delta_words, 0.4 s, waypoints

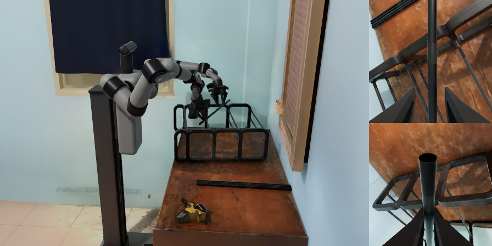R 102 593 1691, 34 92 19, -88 24 41, 10. L 202 582 1909, 11 85 -52, -85 35 40, 34. Camera 893, 0 34 94, 100 0 0

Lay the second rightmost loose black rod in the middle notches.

R right 0 tipaway 0 close 10 L down 14 near 6 cw 1 open 1
